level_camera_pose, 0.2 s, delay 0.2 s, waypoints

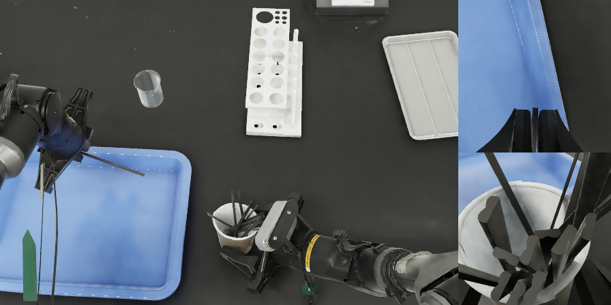R -14 818 307, -82 41 40, 45 2 89, 55. L -267 759 428, -4 96 28, 35 -25 90, 3. Camera 862, -3 87 48, 100 4 0
R497705327418541540545502589055 L433690357496596528535475590003

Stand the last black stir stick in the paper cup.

R497705327418540540545502590054 L448677359503583556570458558000
